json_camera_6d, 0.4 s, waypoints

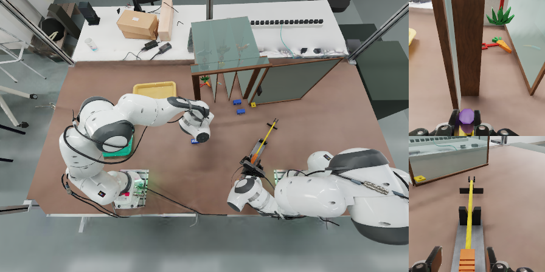R 314 139 954, 51 -55 66, 83 53 -19, 52. L -33 -179 1086, -8 -55 83, 99 -13 1, 17. Camera 1051, -2 -32 -95
{"right": {"position": [0.314, 0.139, 0.954], "rotation": [0.242, -0.644, -0.726, 0.828, 0.527, -0.191], "gripper": 0.052}, "left": {"position": [-0.033, -0.179, 1.086], "rotation": [-0.104, -0.826, -0.554, 0.991, -0.130, 0.007], "gripper": 0.017}}

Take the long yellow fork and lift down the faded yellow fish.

{"right": {"position": [0.314, 0.139, 0.954], "rotation": [0.243, -0.644, -0.725, 0.828, 0.528, -0.192], "gripper": 0.051}, "left": {"position": [-0.032, -0.177, 1.096], "rotation": [-0.099, -0.831, -0.548, 0.992, -0.128, 0.016], "gripper": 0.000}}
